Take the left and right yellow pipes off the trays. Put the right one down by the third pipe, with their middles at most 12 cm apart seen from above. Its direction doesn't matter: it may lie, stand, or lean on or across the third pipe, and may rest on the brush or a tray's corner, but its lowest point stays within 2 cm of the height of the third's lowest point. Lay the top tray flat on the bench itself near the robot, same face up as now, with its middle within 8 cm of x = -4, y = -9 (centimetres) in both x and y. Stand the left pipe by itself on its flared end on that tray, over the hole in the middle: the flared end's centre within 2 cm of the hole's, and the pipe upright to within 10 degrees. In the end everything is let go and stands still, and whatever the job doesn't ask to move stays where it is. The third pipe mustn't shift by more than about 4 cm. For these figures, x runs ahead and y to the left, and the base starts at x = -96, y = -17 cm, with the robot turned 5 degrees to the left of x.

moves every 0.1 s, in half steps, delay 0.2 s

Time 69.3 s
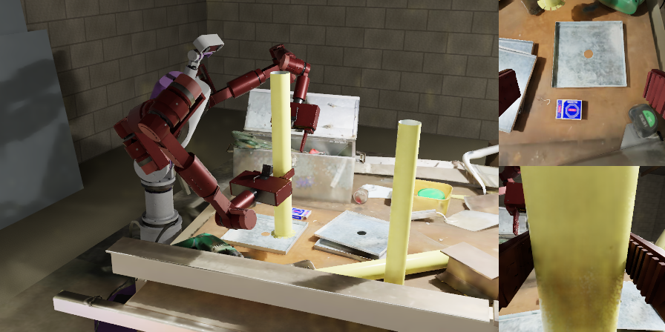C520 R524658657556486582582499443058e449591558 L532665726478583448408500540092e531603854 E488549

hold
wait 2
R498510520499496498490e524504509
R492532570496488499490e580516530
R480558627494482502490e632536558
R464566659499478503490e653562576
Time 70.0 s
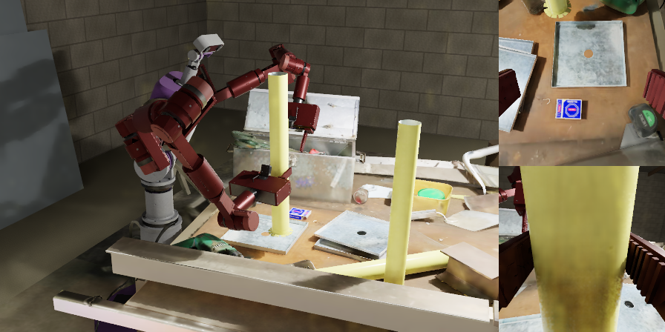C520 R523660663552486584585499447058e458594561 L532665726478583449408500540092e530603854 E488549

R450562653502478506490e638576579
R458540604504484505490e587558556
R479516543503492503490e534526524
R494504508
hold
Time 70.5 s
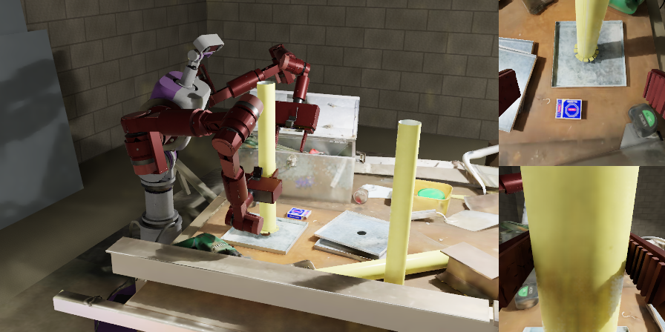C520 R514673696538487592592500462058e487606577 L532665726478583448408500540092e530603854 E488549

hold
hold
R500504500500500500507
R500508500
R499510498
R499508498
